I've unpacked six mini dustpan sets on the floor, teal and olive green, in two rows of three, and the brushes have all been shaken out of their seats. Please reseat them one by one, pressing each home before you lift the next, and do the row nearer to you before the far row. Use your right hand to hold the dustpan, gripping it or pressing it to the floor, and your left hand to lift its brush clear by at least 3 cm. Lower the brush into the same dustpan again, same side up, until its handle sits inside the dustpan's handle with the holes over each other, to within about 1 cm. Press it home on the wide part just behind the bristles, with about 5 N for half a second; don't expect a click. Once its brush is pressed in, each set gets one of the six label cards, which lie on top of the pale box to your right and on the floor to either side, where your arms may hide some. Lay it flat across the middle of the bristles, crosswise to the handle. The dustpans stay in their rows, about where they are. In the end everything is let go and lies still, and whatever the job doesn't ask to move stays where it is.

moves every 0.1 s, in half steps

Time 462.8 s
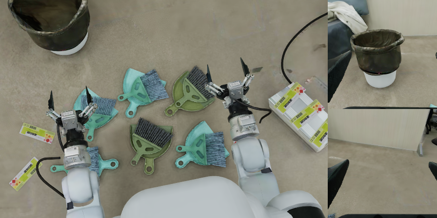C575 R546766359482508598598494518100e576752198 L432766340481505598598513518100e464754177

L517500507500504498460
L536498515498508498460
Re549496510 L571498530497516493460e449508512
Re565494513 L599492544500522492466e432512523
R495504497 L622490553500528492478
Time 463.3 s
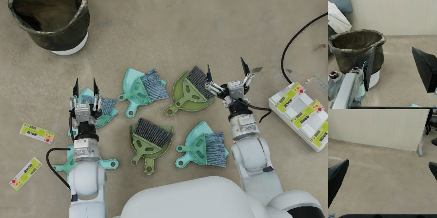C575 R546766360482507598598493519100e582752199 L448766346494507600600508506043e456755180

L628494554500528490489
Re562490516 L626492551502528490500e452520556
Re579488522 L627494548502528490500e441518560
R494502499 L632496534499530496500
L636496525496532497500
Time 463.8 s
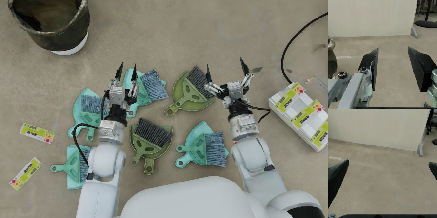C575 R546766360482507598598494519100e589751201 L481765357520508598598500480037e448760194

Re551490518 L635492518496532497500e468512561
Re559488522 L633490516499530496500e463510566
L637494509500532500500
L638500505498534500500
R506508501491502502460 L632504491496534501500
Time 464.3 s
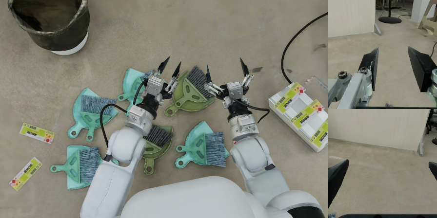C575 R546767359482509598598494519095e594750203 L516764358548510587588498452037e444762209

R508520502481502504460e533494517 L630506481495534505500e479502565
R514534503464506509460e524502525 L630510473495536507500e474498568
R517548505449508510460 L629514468496536507500
R513518507472506507460 L575508480499520504500
R509488508498502502473 L525502495500506502500e495498517
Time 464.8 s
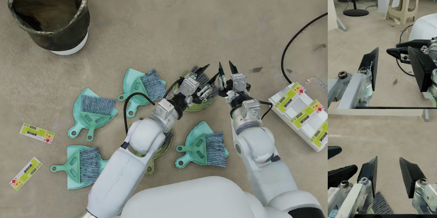C575 R549775360484535592599506514026e595751208 L542766352567514573574499432037e443763221

R504500501500500498488 Le490498508
hold
hold
R502504498
hold
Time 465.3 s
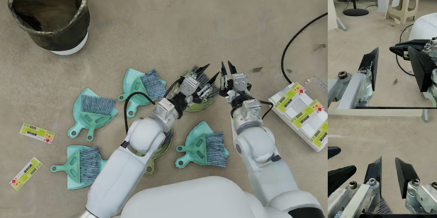C575 R549775360485535593599505514019e597751208 L542767352567515573574499432037e442762222

hold
hold
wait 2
Re526492511
Re553484523
Re559480530
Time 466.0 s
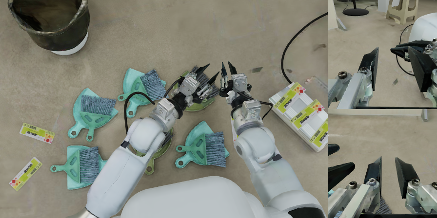C575 R549776359485535592599505514019e603749211 L542767352567515573574499432037e442762222

Re562478535
Re568472540
Re572468547
Re575462552
Re575460556
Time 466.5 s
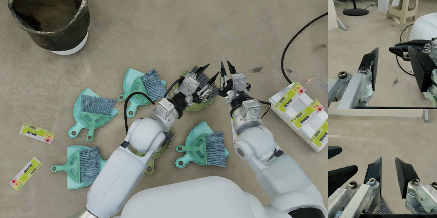C575 R549775360484534593599505515019e615744218 L542767352567515573574499432037e442762222

R502502498e570456557
R505504497e568454560
R507504497e567450564
R507506497e563448565
R507506497e558448568
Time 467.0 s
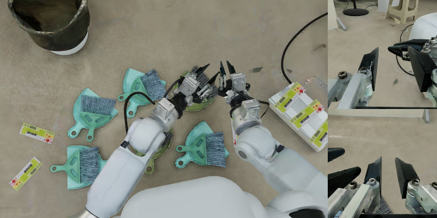C575 R548775360484534593599505515019e627736230 L542767352567515573574499432037e442762222

R509506498e554446570
R511506498e551444571
R511506498e546442574
R511506498e540440575
R513506498e536440574
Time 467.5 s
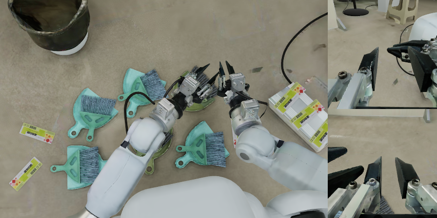C575 R547775360484534592599506515019e635726243 L542767352567515573574499432037e442762222

R513504498e532438576
R515506499e528436577
R516504499e523436578
R516504499e519436577
R516504499e513436578
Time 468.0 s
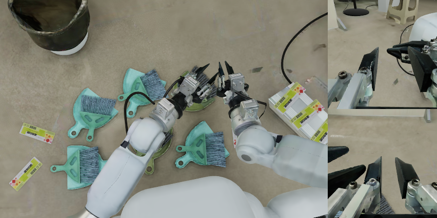C575 R547775360483535592599506516018e640716258 L542767352567515573574499432037e442762222

R518504500e509434577
R518504500e505432580
R522502502e501426586
R522502502e496420595
R526502503e490412602
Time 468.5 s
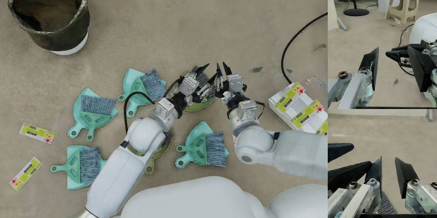C575 R545776359482535592598506517018e640709269 L542767352567515573574499433036e441762222

R530500504500506498500e485404609
R534500503498506498500e477396616
R536500503499506496500e469388624 L503500496
R540500504499506496500e462380631 L505500495
R542500504499506496500e452374637 L507500495
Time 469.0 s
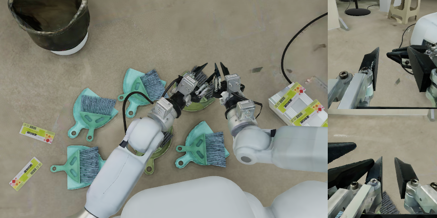C575 R543776359482535592598508517016e637703278 L540767353566515574574500433035e441762222

R548498505501508494500e443366644 L509500494
R552498506501508494500e432358648 L512498492
R556496507502506492500e432360639 L514496491
R561494510502508492500e440368621 L518494489
R572490516502508490500e449376602 L521494488501506496500
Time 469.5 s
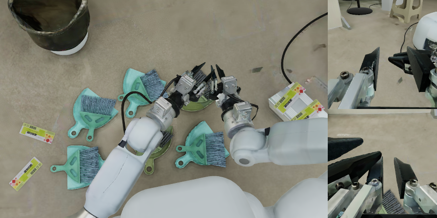C575 R540777358480536591598510517015e632697289 L539768354565516574575500434034e441762222

R574490517502508488500e459388582 L521492488501506496500
R574488517504508489500e469402563 L521492488
R574486517504510491500e479418545 L521492488
R574488517502510490500 L521492488
R570490518502512492500 L518494489
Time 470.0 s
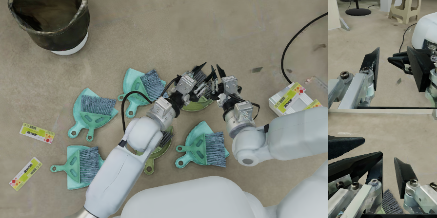C575 R541777357479536591598508520016e627689299 L540767354566515574575500433034e441762222

R568492517503514495500 L516496489
R568494516503514495500 L516496489
R566494515501512496500 L516496489
R566496515501512496500 L514496489
R566494515503512495500 L514496489
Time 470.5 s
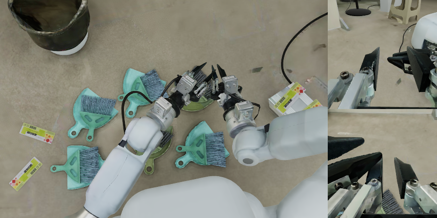C575 R541776358479536591598508519016e627689299 L540767354566515574574500433034e441762222

R566494515503512495500 L516496489
R566496515501512494500 L514498489
R566496515501514494500 L514498491
R568512516494516501500 L500510482491504504500
R568530516485520505500 L485520473484506511500
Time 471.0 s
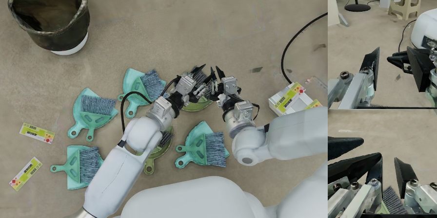C575 R540779357479540589598511518016e627689299 L539769352566520572574499432035e438761223

R575558521469530512500 L456540453473512521500
R579586522454538517500e526498471 L428566443463514531500e415472520
R582596520451542513500e521508476 L426580441464518538500e397458545
R591608512445548508500 L443586440470522541500
R581608504445548501500 L466600434473528542500
